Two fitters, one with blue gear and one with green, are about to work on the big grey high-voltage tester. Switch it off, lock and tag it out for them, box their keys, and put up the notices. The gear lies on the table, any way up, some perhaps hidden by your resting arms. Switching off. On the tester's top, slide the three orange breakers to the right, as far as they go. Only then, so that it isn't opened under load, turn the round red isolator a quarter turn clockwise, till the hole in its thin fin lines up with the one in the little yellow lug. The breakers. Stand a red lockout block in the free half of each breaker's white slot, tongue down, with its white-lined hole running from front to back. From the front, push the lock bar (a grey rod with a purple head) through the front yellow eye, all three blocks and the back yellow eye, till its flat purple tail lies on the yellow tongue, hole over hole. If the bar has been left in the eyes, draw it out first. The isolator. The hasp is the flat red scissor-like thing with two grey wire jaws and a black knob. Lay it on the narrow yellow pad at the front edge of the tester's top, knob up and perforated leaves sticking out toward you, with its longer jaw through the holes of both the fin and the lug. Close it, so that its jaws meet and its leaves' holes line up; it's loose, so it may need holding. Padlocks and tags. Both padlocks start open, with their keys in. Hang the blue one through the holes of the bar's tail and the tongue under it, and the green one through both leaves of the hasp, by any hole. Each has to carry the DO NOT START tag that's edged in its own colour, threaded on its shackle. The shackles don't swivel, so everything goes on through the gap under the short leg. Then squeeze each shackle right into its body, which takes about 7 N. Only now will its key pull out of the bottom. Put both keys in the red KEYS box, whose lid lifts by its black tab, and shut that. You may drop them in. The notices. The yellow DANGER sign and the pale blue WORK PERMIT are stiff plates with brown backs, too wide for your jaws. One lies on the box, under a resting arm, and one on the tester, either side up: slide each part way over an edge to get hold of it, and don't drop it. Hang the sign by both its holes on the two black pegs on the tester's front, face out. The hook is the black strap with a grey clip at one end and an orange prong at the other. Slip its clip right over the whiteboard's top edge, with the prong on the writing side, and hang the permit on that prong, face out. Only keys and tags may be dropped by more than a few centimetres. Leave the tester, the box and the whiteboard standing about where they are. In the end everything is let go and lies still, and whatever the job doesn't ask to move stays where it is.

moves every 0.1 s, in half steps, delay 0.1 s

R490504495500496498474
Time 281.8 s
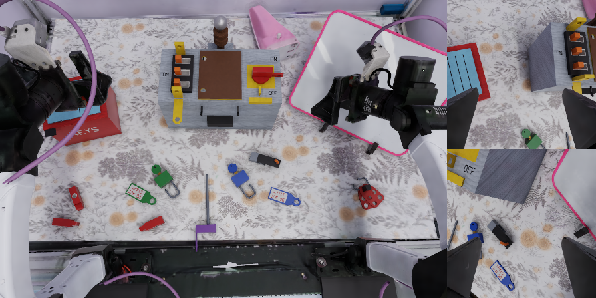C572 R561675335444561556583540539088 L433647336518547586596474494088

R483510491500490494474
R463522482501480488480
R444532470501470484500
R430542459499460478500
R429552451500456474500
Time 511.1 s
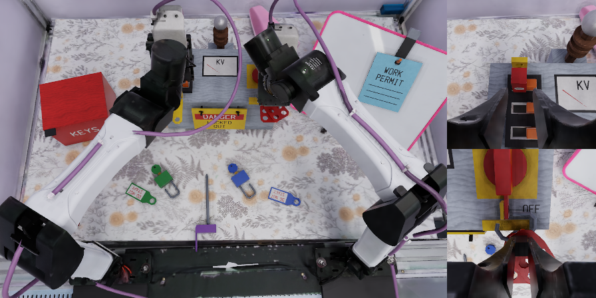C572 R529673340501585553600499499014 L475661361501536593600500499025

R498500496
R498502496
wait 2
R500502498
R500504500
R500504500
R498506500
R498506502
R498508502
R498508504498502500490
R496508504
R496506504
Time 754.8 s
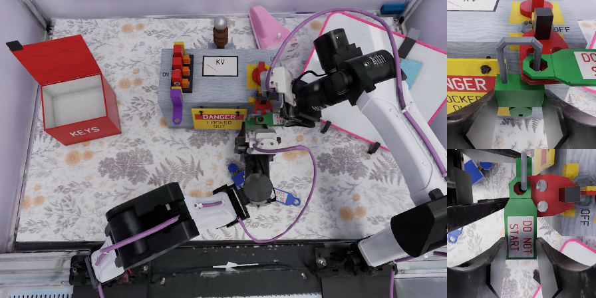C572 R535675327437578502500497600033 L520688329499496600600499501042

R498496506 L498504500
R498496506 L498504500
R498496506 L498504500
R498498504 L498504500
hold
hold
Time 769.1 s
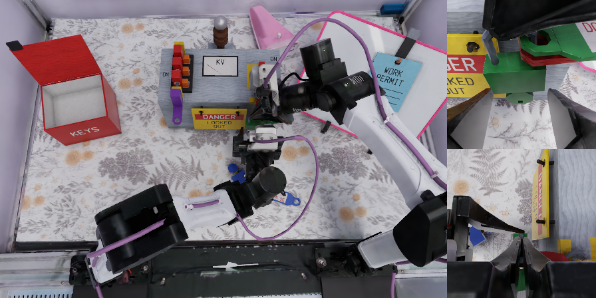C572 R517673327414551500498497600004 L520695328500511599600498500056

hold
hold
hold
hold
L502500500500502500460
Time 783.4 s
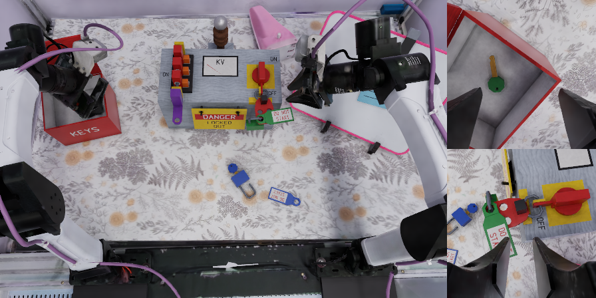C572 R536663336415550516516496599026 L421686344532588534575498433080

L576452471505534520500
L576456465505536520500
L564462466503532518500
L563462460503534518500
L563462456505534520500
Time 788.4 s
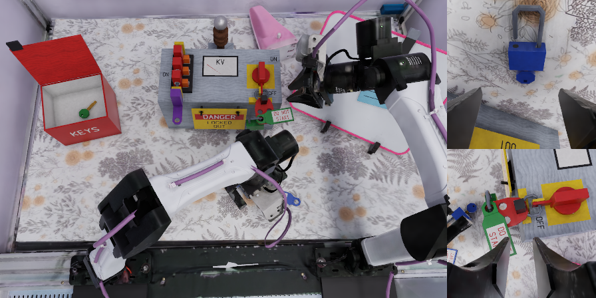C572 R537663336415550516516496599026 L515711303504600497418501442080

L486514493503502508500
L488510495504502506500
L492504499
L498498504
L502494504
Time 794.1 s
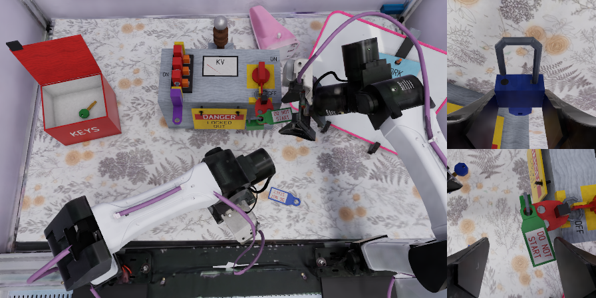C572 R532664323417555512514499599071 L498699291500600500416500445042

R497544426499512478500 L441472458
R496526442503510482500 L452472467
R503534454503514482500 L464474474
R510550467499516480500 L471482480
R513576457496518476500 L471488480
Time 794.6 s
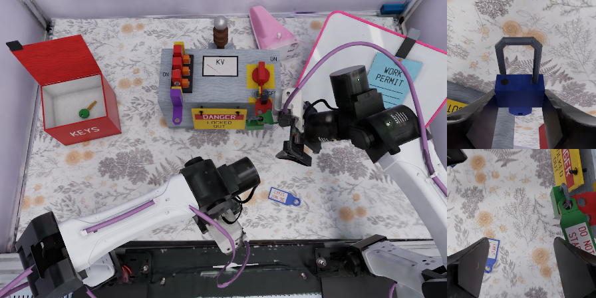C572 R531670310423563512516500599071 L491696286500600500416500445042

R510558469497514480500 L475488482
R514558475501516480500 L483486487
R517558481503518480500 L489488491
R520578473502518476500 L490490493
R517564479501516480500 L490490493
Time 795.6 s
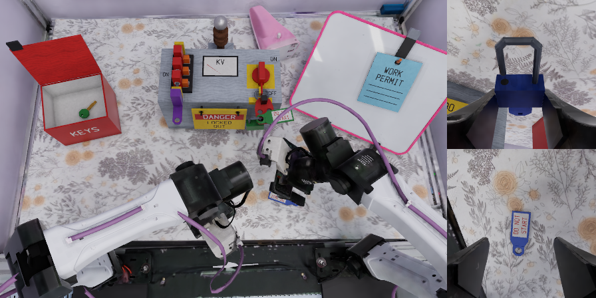C572 R536698292444582509526507596071 L487694283500600500417500444042

R518548499511516485500
R518548499511514487500
R516544501511512487500
R512534505511512489500
R509524509512510493500
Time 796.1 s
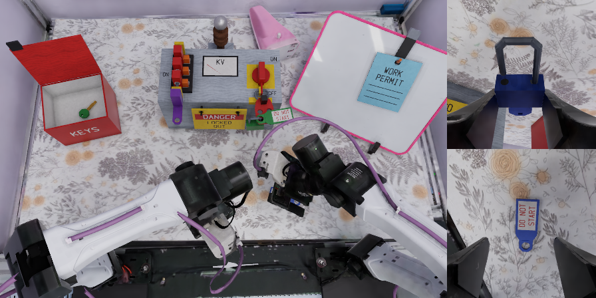C572 R539706289451586511531505595071 L487694283500600500417500444042

R505520510512510495500
R503520512510508497500
R499520514510506497500
R497522516510506499500
R497526514508506497500
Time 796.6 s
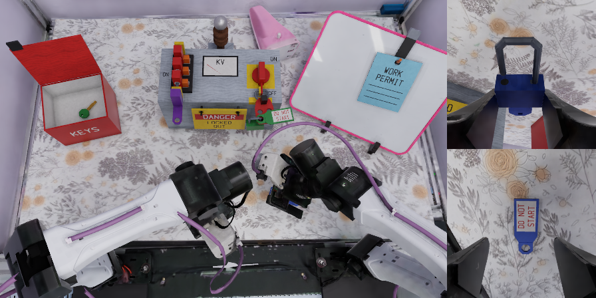C572 R539708289452587513533503594071 L487694283500600500417500444042

R499524510508504497500
R501516510508504497500
R503510510508504497500
R503510510508504497500
R505510508508504497500
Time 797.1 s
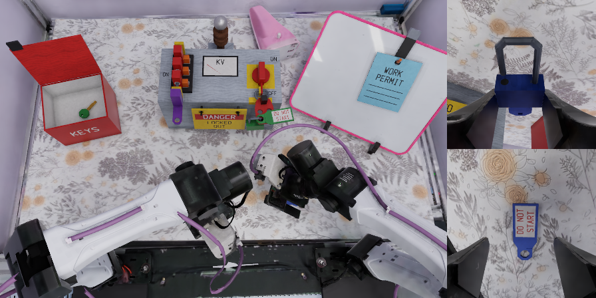C572 R538710290452587514533503594071 L487694283500600500417500444042

R505510508506504496500
R506508506506504496500
R502502506504504498500
R500500504
hold
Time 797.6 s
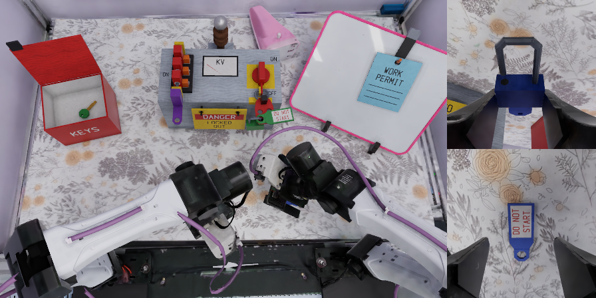C572 R539712291454587517534500594071 L487694283500600500417500444042

hold
hold
hold
R496514500
R492528499
R488538501
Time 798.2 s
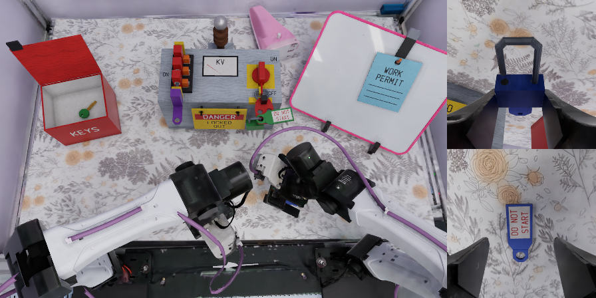C572 R539712291454587518535499594071 L487694283500600500417500444042

R486540503
R485530509
R485522511
R487518511
R490516507
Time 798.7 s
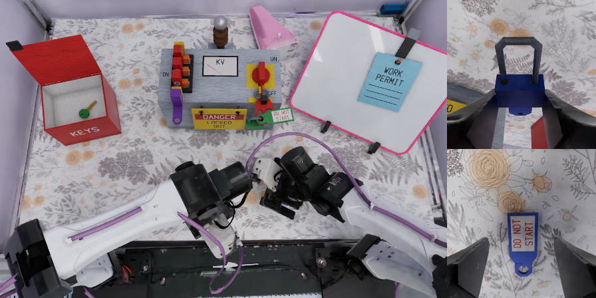C572 R537719291454587517535500594071 L487694283500600500417500444042

R492518505
R492518505
R492520505
R494514506
R496508504
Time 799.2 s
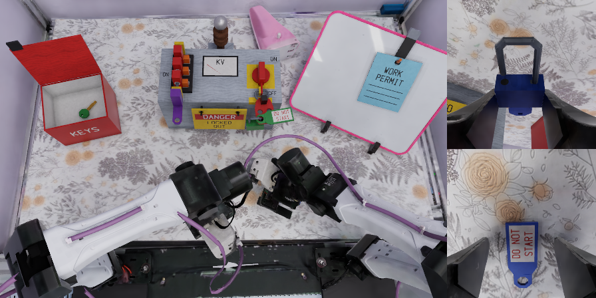C572 R536722291453587517535500594071 L487694283500600500417500444042

R498506502
R500506500
R500506500
R500506498
R502506498
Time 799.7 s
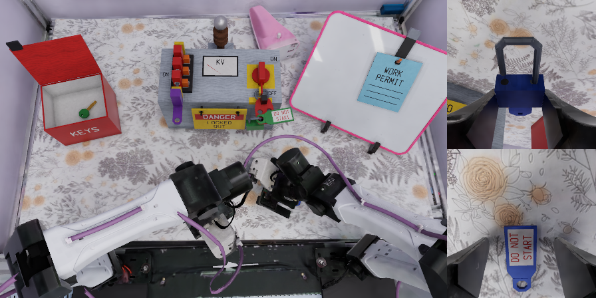C572 R535722292453586518535499594071 L487694283500600500417500444042

R502506498
R502506498
R502506498
R502506498
R502506498
R502504498
R502504498
R502504498
R502506498
R502506498
R502504498498498498460 L499492510500496498490
R502504498498498498460 L497486520502492496490
R502488498498498498461 L491470544507482490490
R506472496498498498489 L488454565509474485490
R506446494498498498490 L480432589516466477490
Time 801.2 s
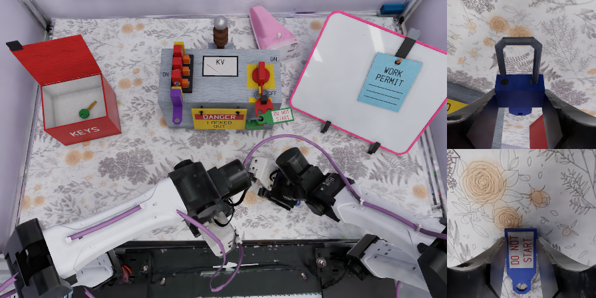C572 R535722292453586518535500594033 L486694285500600500419500441042

R506424496498496498490 L476414599520462473490
R496416502498504498490 L468410590522466473490
R492424501494510498490 L463410582522468475490
R496446494488516493490 L466420566519474479490
R499458488483524489490 L460424562519474481490
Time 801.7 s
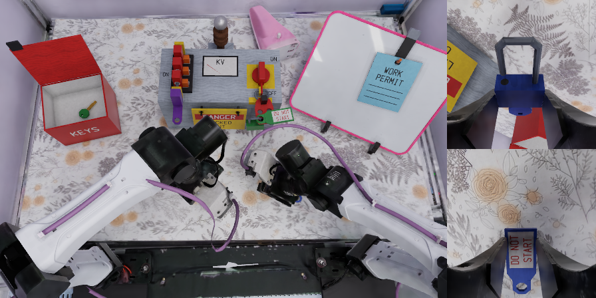C572 R533711293454587518537501593033 L479682302512599511437516424042

R495464490481530489490 L458424561521474481490
R492466494481532489490 L456424559521474481490
R490472495483536489490 L452416557523474481490
R490474495483538487490 L448414555525474484490
R488476497485538487490 L447416551523474483490
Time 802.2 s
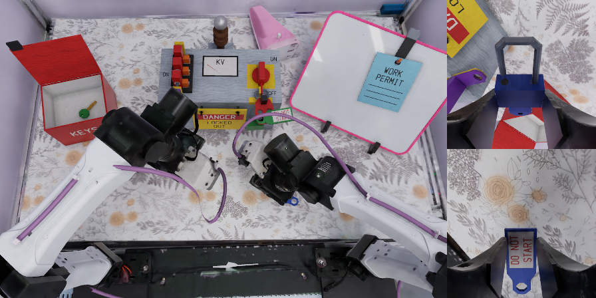C572 R530707292461590516550507586033 L471674311516596521451526417042

R486476497487538489490 L441416548525474486490
R486476499489540489490 L437414544525474486490
R486478499489540489490 L437416542527474486490
R484478501489540487490 L433412538529474488490
R482480503491542487490 L432410534529474488490
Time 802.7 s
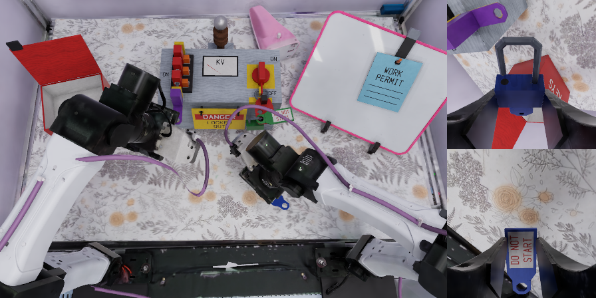C572 R525706292471594516569509572033 L458663320517592535470538413042

R484480501493540488490 L432410532529474488490
R480478501493546488490 L430410528529474490490
R476478500495550486490 L428412523529474492490
R470476502497556484490 L443422516527480492490
R468478502497558484490 L455432511524484494490
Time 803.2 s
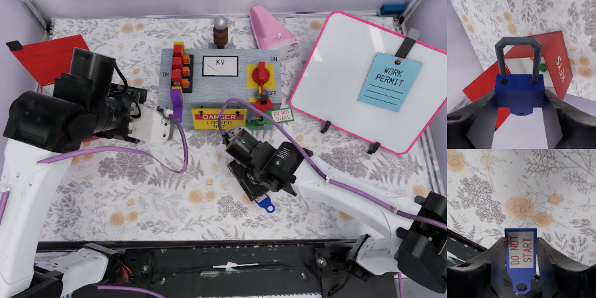C572 R518705293481597517584507554033 L445652324514587547486549414042

R470482500499560482490 L473446508520490495490
R472484502503562482490 L486454507516496497490
R472488502505564482490 L491458509514498497490
R470490502509564483490 L491460509514498497490
R470490502513564485490 L493464510514496497490
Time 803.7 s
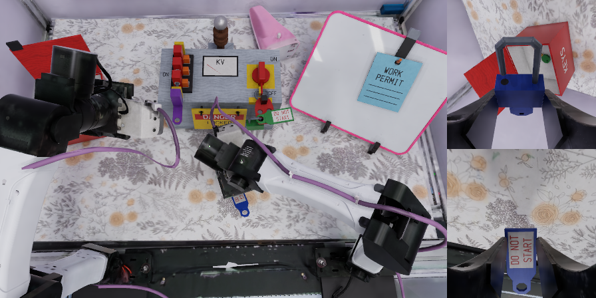C572 R508705292493598521596501528033 L443650324513586550489551415042

R472490502515562485490 L493466510514498497490
R472490502519562487490 L495468510512498497490
R474490504521562487490 L495474508510498499490
R474492506525562488490 L500482506508500499490
R476492504527560488490 L502494504
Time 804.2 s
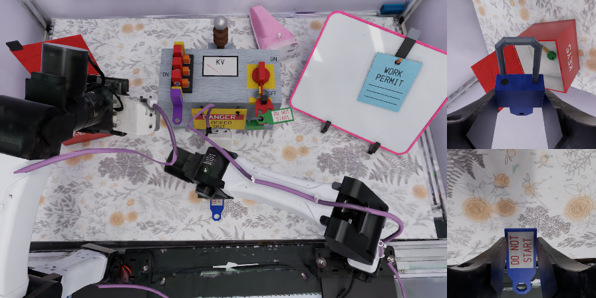C572 R496707291506596529600496492033 L442646325513583554491555417042

R476498506529558490490 L502498504
R478502507531556492490 L502502504
R497498510527544492490 L502504504
R503500510525536492490 L500506502
R509498511522530493490 L500506502
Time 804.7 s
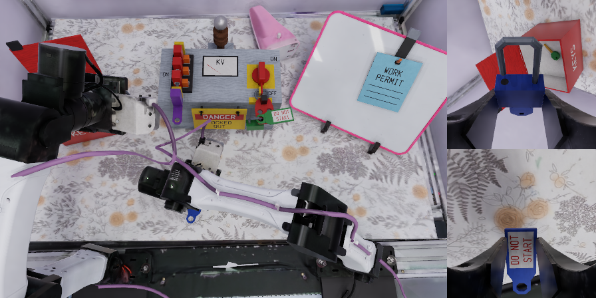C572 R487712290516592537594498465033 L442645325513582555491557418042

R503498512522526493490 L500506500
R503500510520522493490 L500506500
R509492511516516493490 L500508500
R517490513512510493490 L500506500
R521488513510506493490 L500506500
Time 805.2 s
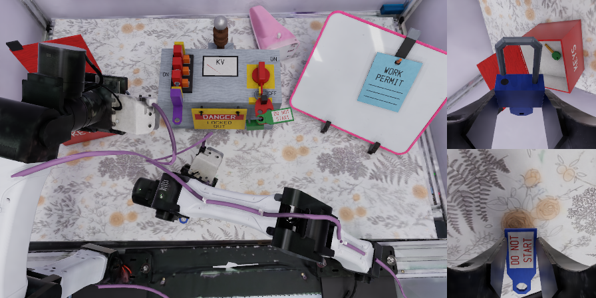C572 R484716290520589541589502454033 L442645325514582556491557418042

R521492513508504493490 L500506500
R521498513507504490490 L500506500
R521504511507502490490 L500506500
R521502511507502490490 L500506500
R521496511507502490490 L500506500
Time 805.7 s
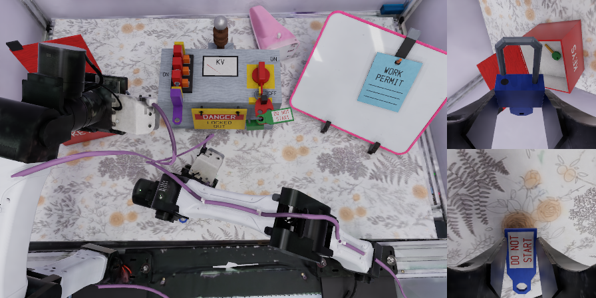C572 R484718290520589541588502453033 L442645325514582556491557418042

R521490511506500492490 L500506500
R521488511506500492490 L500506500
R521488511506500492490 L500506500
R521484511506500492490
R519484511506500492490
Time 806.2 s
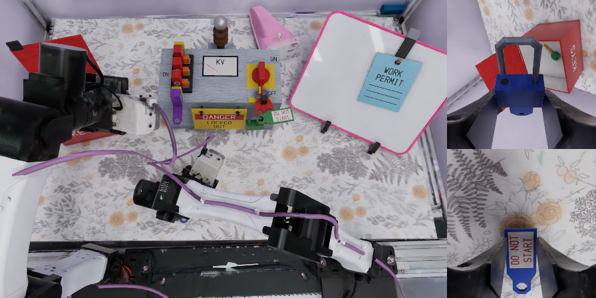C572 R485718290521588542588502453033 L442645325513583555491556418042

R520486507505500492490
R516486505502500494490
R510488503
R504490502
R498490500
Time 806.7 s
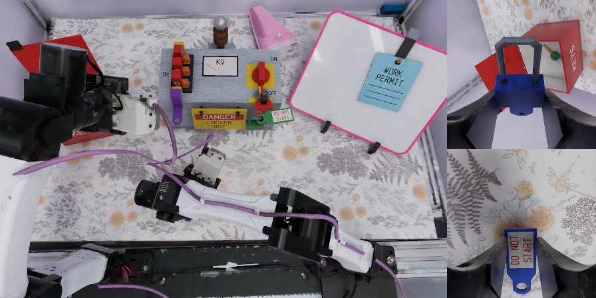C572 R487718291525586544588499453033 L442645325513583555491556418042

R496492500
R494492500
R494492502
R494492502
R494494500
R494494500
R496498500
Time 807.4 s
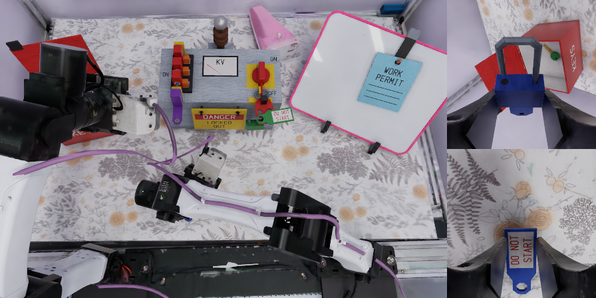C572 R487717291524586544588499453033 L442645325513583555491556418042

R496500500
R496500500
R496500500
hold
hold
hold
R496500500
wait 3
R500510500
R500518500
R500524500
R504524500
R510528499500502496490
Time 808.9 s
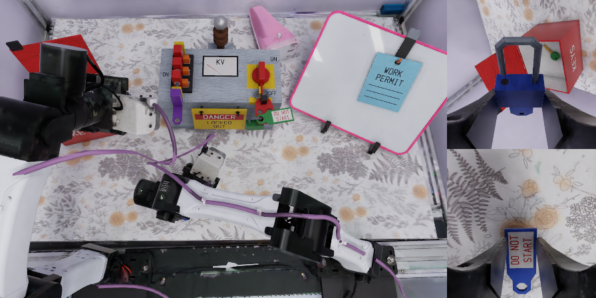C572 R485717291522587545588503453033 L442645325513583555491556418041

R512534499500502494490
R514538499501502492490
R514536499501502492490
R514534499499502492490
R516534499499502492490
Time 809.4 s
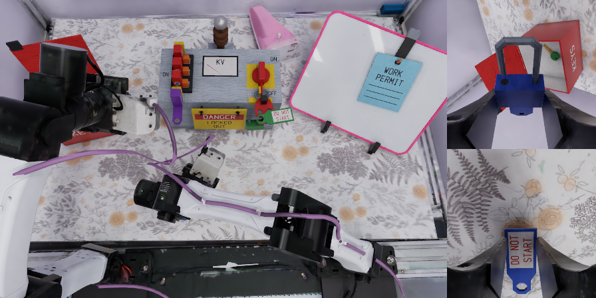C572 R485718292521587545588504453033 L442646325513583555491556418041

R518534499499502490490
R518534497499500490490
R518532497499500490490
R516530497499500490490
R510524499501500492490
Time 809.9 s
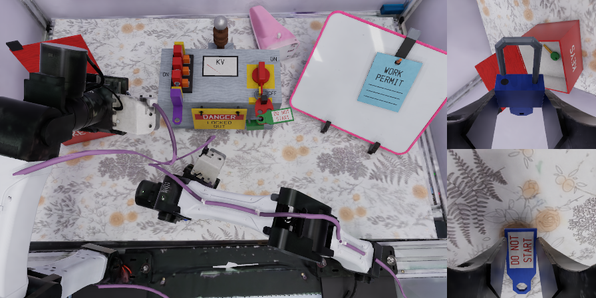C572 R486720291522586545588502453033 L442646325513583555491556418041

R506516500
R504506502
hold
hold
hold
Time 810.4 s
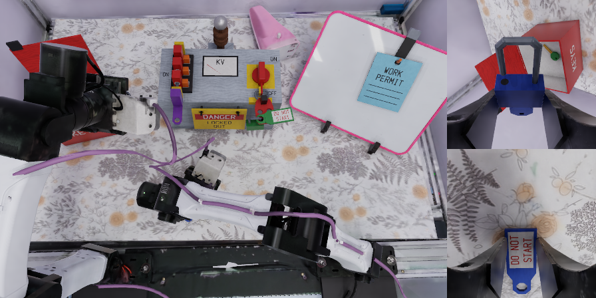C572 R487722291524586545588499453033 L442646325513583555491556418041

R500498502500500500517
R500498500500500500517
R500498500500500500516
hold
hold
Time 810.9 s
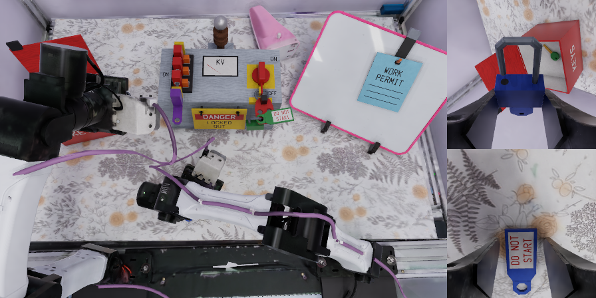C572 R487722291525586545588500453049 L442646325513583555491556418041

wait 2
R498482494
R495464490
R493442484498500500523
R491422481498500500523
R498422472490488495517
R508428464481476489500
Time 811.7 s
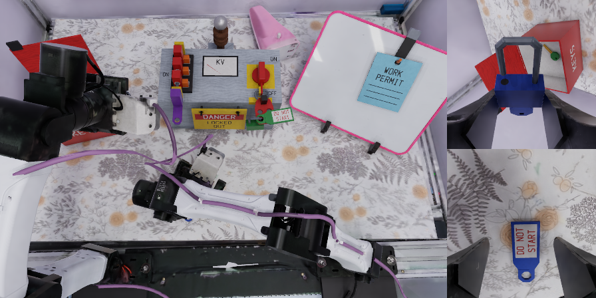C572 R485716291524586545588501452071 L442646325513583555491556418041

R521440461471466482500
R525446459465458482500
R525454461461454481500
R526462466457452483500
R522462469457450487500
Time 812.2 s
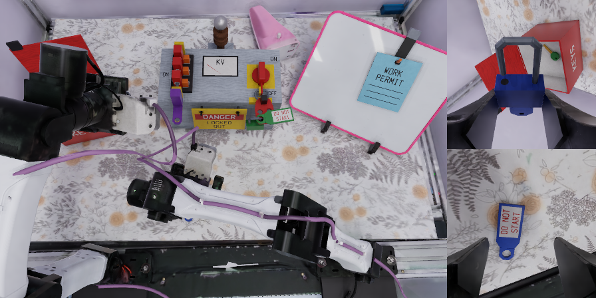C572 R488710287526588539594486470071 L442646325513583555491556418041

R520466475457450489500
R519470477456448491500
R516470477458446495500
R514474477458446497500
R513474479458446499500
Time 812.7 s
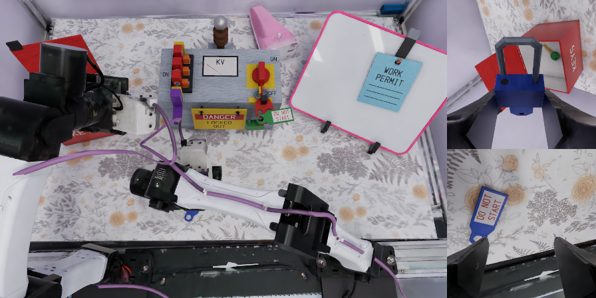C572 R492708285526593526596472504071 L442646325513583555491556418041

R511474481458446501500
R511474483460446503500
R509472483460444505500
R509472483459444507500
R507470484461444510500
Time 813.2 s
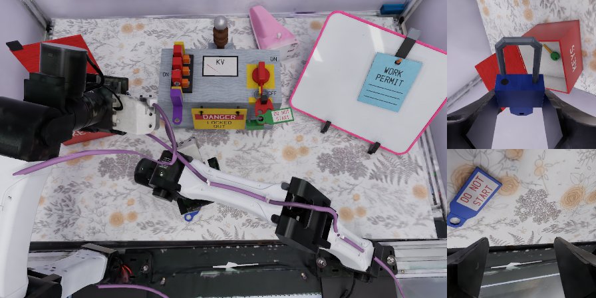C572 R495708285524596516590472533071 L442646325513583555491556418041

R507470486461444512500
R505468486461444514500
R505466488463442516500
R503466488463442518500
R503464490463442520500
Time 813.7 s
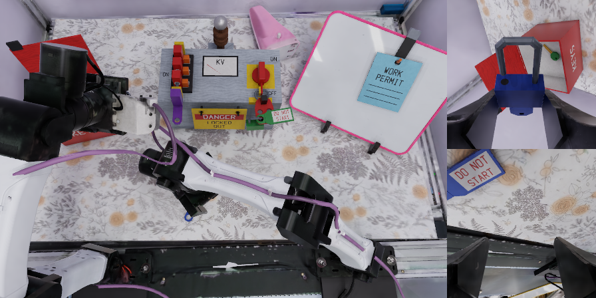C572 R497708285520598503574483565071 L442646325513583555491556418041

R501464490465444522500
R501464492464444524500
R498464494466444526500
R496464494466442528500
R494464494468442530500
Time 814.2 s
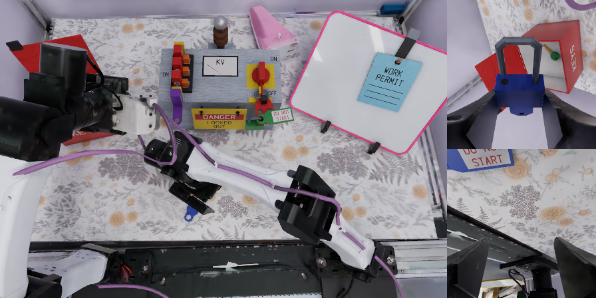C572 R499707287515598492551499586071 L442646325513583555491556418041

R492464494468442532500
R490466493470444534500
R488466495470444536500
R486466495471444538500
R484468495471444540500
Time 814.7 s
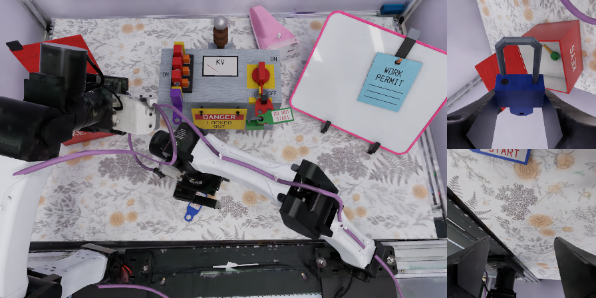C572 R500707289509598481522516596071 L442646325513583555491556418041

R482468493473444542500
R480466493473444544500
R478466493475446546500
R476466492475446546500
R474464492477446549500
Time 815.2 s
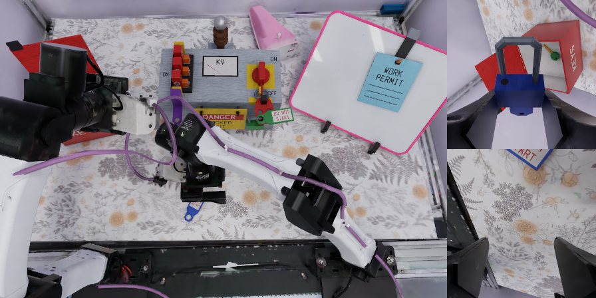C572 R499707291502596471490529595071 L442646325513583555491556418041

R472464492477446551500
R472462492479448551500
R470460492479448553500
R469458490480450555500
R469456488480450555500
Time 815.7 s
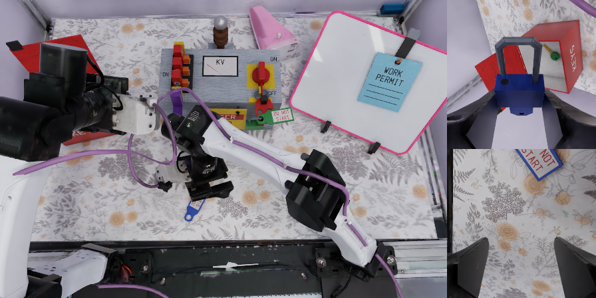C572 R498707294494593463458532585071 L442646325513583555491556418042

R467456488482450557500
R465456486482450559500
R463460486484452559500
R461464483484454559500
R455472481486454561500
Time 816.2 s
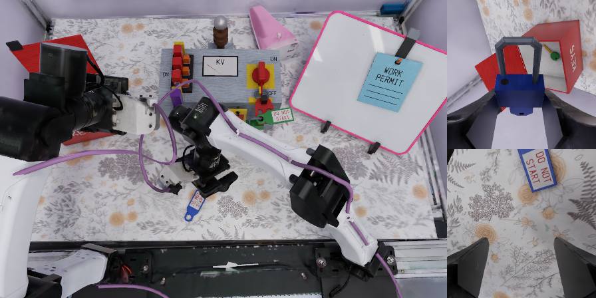C572 R495706295485588454431524569071 L442646325513583555491556418042

R449478481488454563500
R447486477490462559500
R447490477490470556500
R449488477493478548500
R451480481493484544500
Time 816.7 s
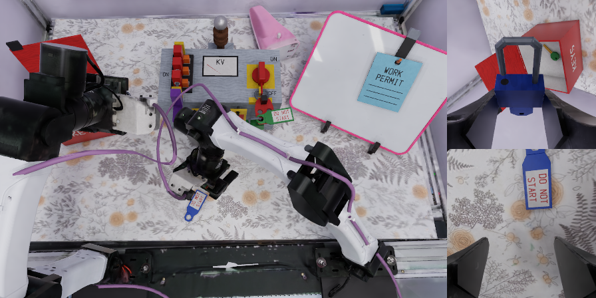C572 R493712293480583447415513551071 L442646325513583555491556418042

R453474483494488538500
R459472481494494534500
R461474479492496528500
R465478478492498526500
R465476480492498524500
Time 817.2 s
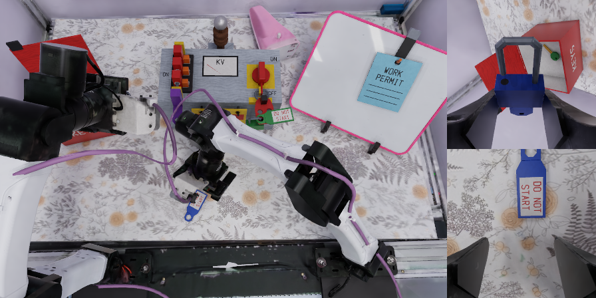C572 R491714294477582447413506549071 L442646325513583555491556418042

R467474478490498523500
R467468478491498521500
R467466478491498521500
R469464476491498521500
R471464476491498521500
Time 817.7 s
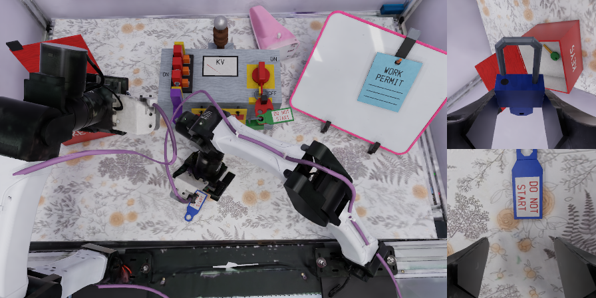C572 R490716294476582448413505549071 L442646325513583555491556418042

R471464476489498519500
R473464478491498519500
R477468482491498515500
R483476489493500512500
R490488493495500508500
